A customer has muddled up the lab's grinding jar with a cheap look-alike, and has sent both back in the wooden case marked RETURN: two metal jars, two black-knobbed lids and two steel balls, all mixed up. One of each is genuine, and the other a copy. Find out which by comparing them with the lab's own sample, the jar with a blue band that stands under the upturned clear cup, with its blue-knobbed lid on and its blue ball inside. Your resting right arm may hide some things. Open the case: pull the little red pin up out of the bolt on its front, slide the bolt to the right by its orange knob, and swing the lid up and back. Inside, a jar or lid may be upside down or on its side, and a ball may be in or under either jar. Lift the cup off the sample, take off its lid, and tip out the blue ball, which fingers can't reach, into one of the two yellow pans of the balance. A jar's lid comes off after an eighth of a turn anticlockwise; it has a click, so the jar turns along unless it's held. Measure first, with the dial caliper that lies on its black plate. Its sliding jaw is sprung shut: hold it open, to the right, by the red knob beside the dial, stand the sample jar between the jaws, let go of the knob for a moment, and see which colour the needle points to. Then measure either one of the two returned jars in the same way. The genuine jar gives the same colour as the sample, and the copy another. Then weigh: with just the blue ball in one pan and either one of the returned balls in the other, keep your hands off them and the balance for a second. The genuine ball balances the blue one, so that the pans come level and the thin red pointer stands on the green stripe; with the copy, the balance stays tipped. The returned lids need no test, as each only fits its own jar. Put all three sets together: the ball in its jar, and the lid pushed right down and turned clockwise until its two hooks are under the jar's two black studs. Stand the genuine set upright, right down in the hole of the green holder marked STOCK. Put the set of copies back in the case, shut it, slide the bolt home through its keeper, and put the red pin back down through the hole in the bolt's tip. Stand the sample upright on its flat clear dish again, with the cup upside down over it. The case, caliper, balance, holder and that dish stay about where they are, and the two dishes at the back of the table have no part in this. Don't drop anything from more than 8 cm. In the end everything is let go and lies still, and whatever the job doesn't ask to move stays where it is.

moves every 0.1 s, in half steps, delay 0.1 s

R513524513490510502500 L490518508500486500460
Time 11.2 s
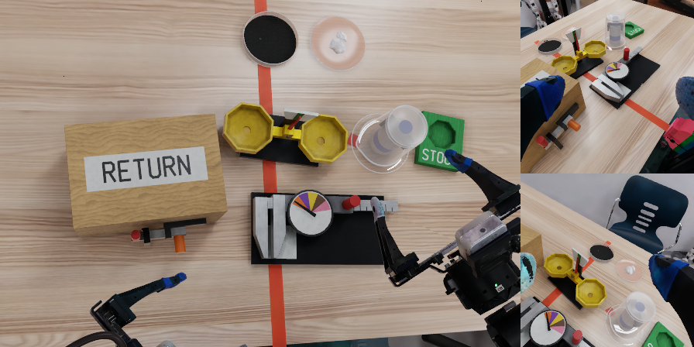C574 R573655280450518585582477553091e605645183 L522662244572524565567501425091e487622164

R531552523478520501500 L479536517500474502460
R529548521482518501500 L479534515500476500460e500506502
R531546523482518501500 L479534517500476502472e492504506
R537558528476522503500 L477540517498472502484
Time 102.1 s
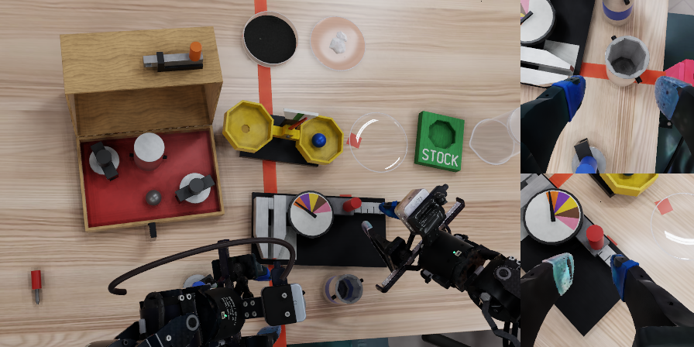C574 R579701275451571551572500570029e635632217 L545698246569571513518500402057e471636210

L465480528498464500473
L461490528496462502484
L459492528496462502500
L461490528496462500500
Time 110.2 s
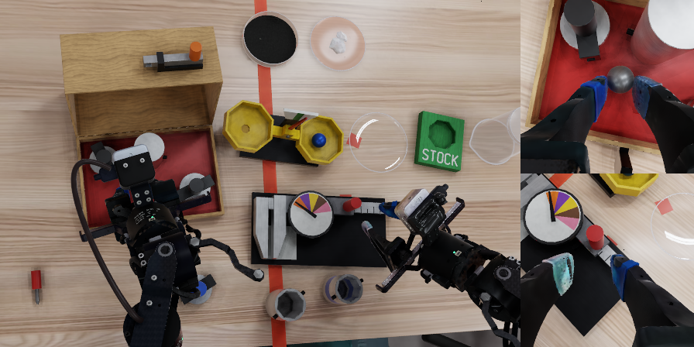C574 R579701275451571551572500570029e635632217 L499712285481580557594499533021e499654205

L544416466492516498490e498496466
L562440493492516496490
L565466527492516498490
L560480539494514498490
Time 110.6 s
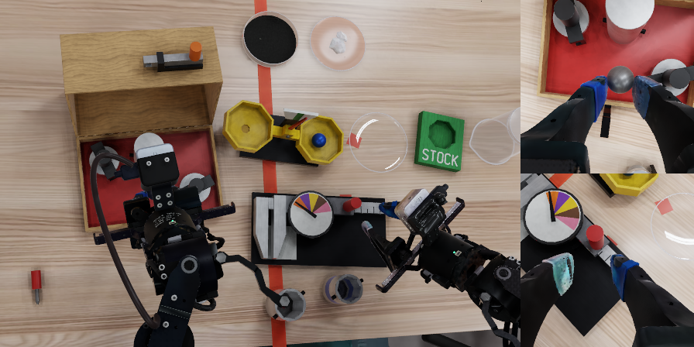C574 R579701275451571551572500570029e635632217 L507700281487585552597500524021e499654203

L558488545494512498490e544510552
L556500547492512498490e549506556
L560502553494510496490
L552502552494510500490
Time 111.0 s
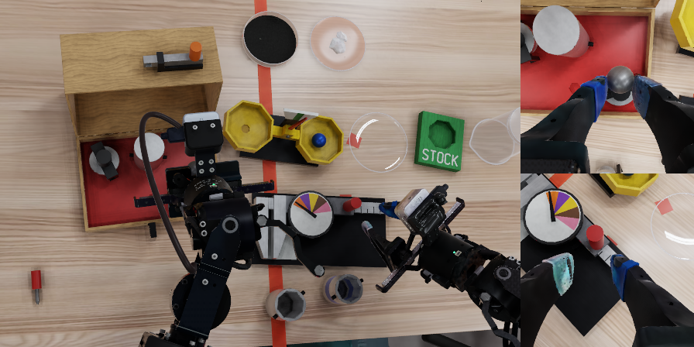C574 R579701275451571551572500570029e635632217 L519699289493588547599499516021e506655214

L558502551492512500490
L554502547494512500490
L533498532498508500490
L527500525498506498490
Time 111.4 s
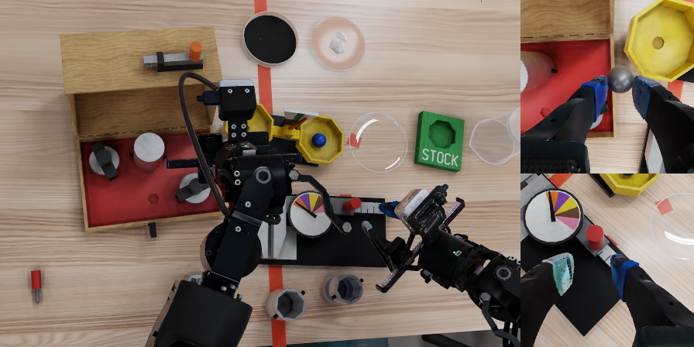C574 R579701275451571551572500570029e635632217 L529701298496591542600500509021e511653225

L527500527498506498490e504484538
L531496527498508498490e502482540
L521496523
L515498519500502500490
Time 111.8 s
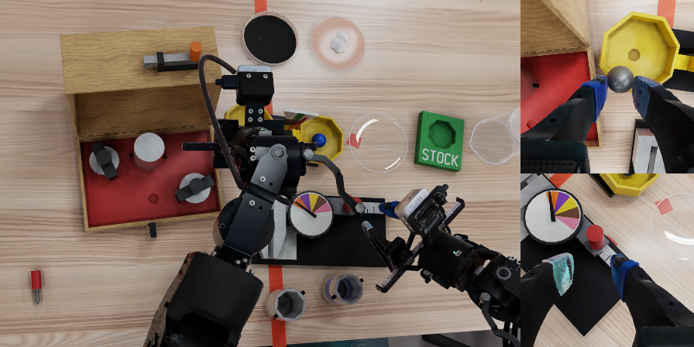C574 R579701275451571551572500570029e635632217 L533702302499592540600500505021e513651232

L519498515
L517496517500504500490
L515496515e499486522
L515494515500504498490e495486522
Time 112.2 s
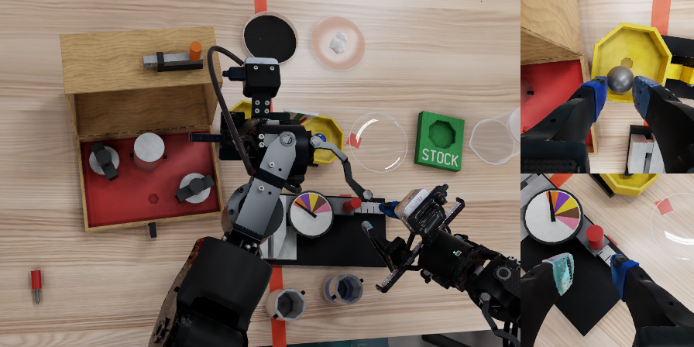C574 R579701275451571551572500570029e635632217 L536702304499593538600500503021e515649235

L509496514
L499496512
L502496506
L504494506
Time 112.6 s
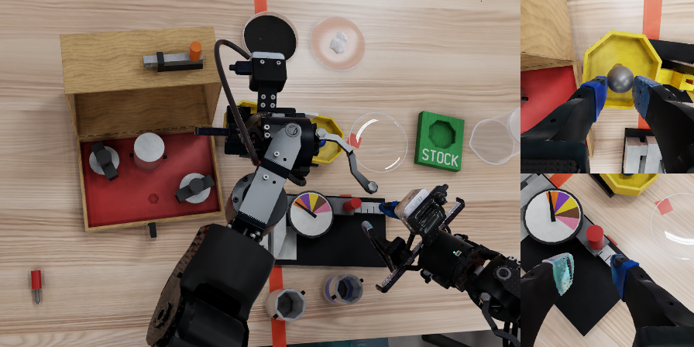C574 R579701275451571551572500570029e635632217 L537702306499593537600500502021e515647238

L504494506
L504494504
L504496504
hold
